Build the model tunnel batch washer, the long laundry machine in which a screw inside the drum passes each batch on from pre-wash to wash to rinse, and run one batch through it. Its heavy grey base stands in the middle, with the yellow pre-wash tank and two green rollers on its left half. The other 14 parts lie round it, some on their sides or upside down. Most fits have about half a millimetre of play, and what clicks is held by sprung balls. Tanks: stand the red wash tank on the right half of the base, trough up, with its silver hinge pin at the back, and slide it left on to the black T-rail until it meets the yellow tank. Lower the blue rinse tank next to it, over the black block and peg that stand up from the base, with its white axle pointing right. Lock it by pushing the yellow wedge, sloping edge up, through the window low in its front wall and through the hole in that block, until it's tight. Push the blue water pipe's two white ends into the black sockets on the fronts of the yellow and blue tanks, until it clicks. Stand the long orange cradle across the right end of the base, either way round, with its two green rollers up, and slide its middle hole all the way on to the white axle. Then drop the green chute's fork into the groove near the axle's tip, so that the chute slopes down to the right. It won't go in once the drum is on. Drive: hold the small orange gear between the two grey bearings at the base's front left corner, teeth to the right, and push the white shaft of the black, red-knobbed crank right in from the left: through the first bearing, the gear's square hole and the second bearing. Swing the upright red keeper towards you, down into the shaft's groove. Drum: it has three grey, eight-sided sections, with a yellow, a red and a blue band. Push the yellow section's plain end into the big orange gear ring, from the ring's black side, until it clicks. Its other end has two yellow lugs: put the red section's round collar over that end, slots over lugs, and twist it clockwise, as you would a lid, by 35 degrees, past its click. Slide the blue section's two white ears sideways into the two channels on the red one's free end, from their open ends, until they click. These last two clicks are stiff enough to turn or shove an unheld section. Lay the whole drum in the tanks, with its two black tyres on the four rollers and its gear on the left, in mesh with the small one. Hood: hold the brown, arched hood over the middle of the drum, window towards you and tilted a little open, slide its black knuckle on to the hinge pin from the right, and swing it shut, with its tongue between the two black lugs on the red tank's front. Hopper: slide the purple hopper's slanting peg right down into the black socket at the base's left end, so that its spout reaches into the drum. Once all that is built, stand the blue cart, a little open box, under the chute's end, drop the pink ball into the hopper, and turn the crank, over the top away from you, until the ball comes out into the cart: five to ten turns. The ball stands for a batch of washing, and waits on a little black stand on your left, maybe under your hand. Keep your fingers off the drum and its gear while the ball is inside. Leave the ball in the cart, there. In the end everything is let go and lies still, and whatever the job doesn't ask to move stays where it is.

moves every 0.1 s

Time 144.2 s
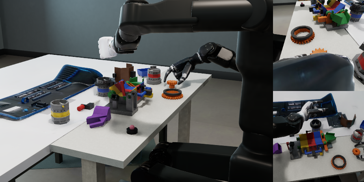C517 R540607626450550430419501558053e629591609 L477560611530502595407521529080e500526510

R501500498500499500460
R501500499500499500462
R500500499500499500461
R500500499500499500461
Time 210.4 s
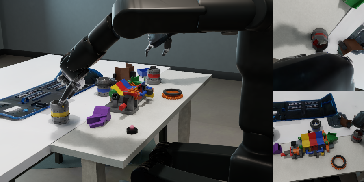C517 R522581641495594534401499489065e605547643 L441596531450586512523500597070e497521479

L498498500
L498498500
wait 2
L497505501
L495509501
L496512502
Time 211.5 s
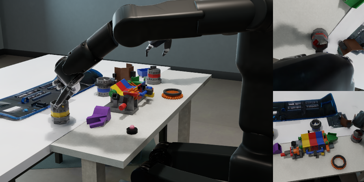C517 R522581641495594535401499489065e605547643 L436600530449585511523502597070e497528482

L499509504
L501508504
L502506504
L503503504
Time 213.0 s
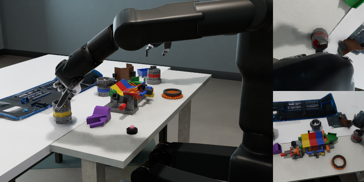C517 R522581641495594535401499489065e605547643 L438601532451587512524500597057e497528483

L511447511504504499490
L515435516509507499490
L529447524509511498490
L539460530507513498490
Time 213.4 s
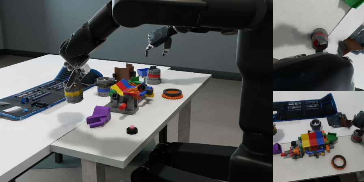C517 R522581641495594535401499489065e605547643 L449584538458588524534491593057e497513478

L547471535504515498490
L549476538503516499490
L549479539502516500490
L549483538501517501490
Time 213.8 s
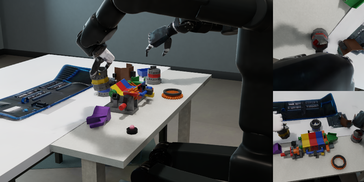C517 R522581641495594535401499489065e605547643 L468578550467588534551486585057e498506479

L551486540501518502490
L551489540501517503490
L552492539501517503490
L553494539500518504490
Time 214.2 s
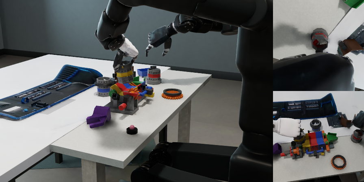C517 R522581641495594535401499489065e605547643 L492576565476588542572487568057e499502488

L553497539500518505490
L554498540501518505490
L554501540501517505490
L554504539501517506490
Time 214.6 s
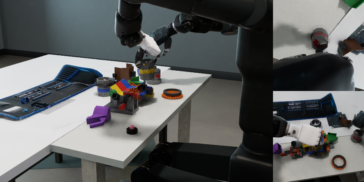C517 R522581641495594535401499489065e605547643 L510577577482586547585490552057e500501500

L555510538501516506490e509510542
L555514538501515506490e511515543
L549521535501512504490
L543530531500510504490
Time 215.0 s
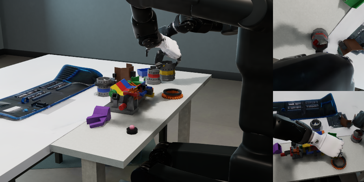C517 R522581641495594535401499489065e605547643 L533583592485585551595497532057e504507518

L526535519499505503490
L513536509498501502490
L502523503
L497509501
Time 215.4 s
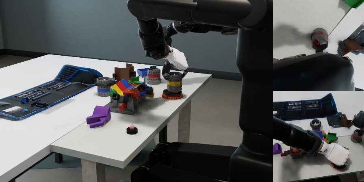C517 R522581641495594535401499489066e605547643 L539595595486586549596498529057e507515526

L496501502
L495499503
L495498502
L496498502
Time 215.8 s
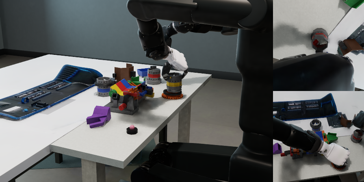C517 R522581641495594535401499489066e605547643 L539595595486586549596499530057e507516526

L496499502
L497499501
L498499501
hold
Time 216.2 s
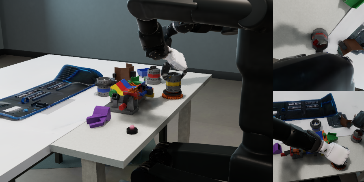C517 R522581641495594535401499489066e605547643 L538595595485586550595499530057e507515526

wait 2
L499501501
L498502502500499501490
L500504501
L502505500
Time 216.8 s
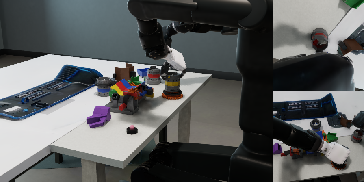C517 R522581641495594535401499489066e605547643 L537595596483585550595501531057e507516526

L503506499
L502507500500501500490
L502506500
L502504499
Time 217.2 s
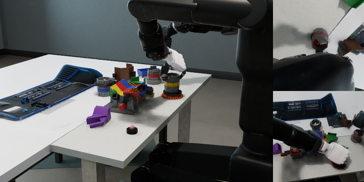C517 R522581641495594535401499489066e605547643 L537596597483585550595502530057e507516526

L502503499
L502503499
L502503499
L502503499
L502502499
L502502499
L502502499
L502502499
L502502499
L502502499
L502502499
L502497498
L502491498
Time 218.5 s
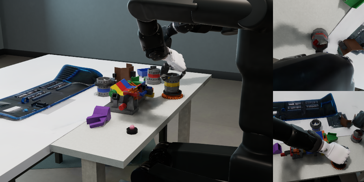C517 R522581641495594535401499489066e605547643 L537596597483585550595501530057e507516526

L501493499
L499497500
L498499501
hold
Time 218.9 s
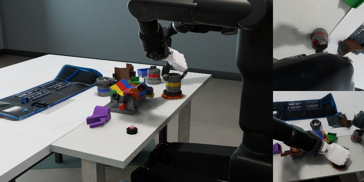C517 R522581641495594535401499489066e605547643 L538596596484585550596501529057e507516526

L498499500
L498499500
L498499499500502500490
L499499498499504500490
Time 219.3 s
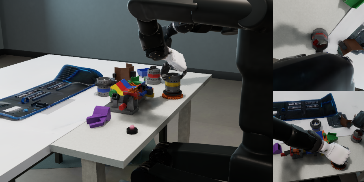C517 R522581641495594535401499489066e605547643 L537596596484585551596501528057e507516526

L499499498499504500490
L499499500500503500490
L499498502
L499498504500499500490
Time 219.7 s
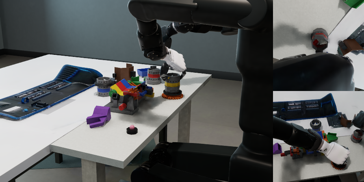C517 R522581641495594535401499489066e605547643 L537596597486585551597501525057e508516527

L501498503500497499490
L502498501500496499490
L501499499500495500490
L501499498500494500490
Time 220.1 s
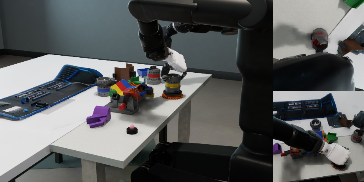C517 R522581641495594535401499489066e605547643 L538597597483585550595501530057e508517527

L500497498500495500490
L499497497501495499490e494503490
L496497499501496500490e495504491
L495498501
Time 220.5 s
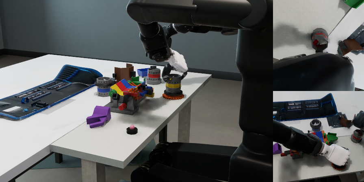C517 R522581641495594535401499489066e605547643 L538597596481585549594500535057e507518525

L497499501500500500490
L500500500499503500490
L501501499499505500490
L500501500500505500490
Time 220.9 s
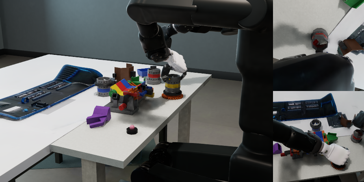C517 R522581641495594535401499489066e605547643 L537597596483585550595501532057e507518525

L500500500500503500490
hold
hold
hold
hold
